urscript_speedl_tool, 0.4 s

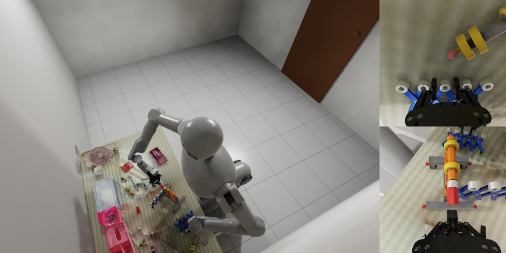R -225 1474 612, 61 65 -46, -60 -1 -80, 0. L 8 1603 338, -11 98 14, -78 1 -62, 28. Camera 1615, 0 79 61, 100 0 0

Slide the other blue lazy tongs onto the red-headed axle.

speedl(in_tool([0.000, 0.000, 0.000, 0.00, 0.00, 0.00]), a=5) # right
rq_move(255) # right
speedl(in_tool([-0.006, -0.001, -0.026, -0.03, -0.01, 0.00]), a=5) # left
rq_move(255) # left
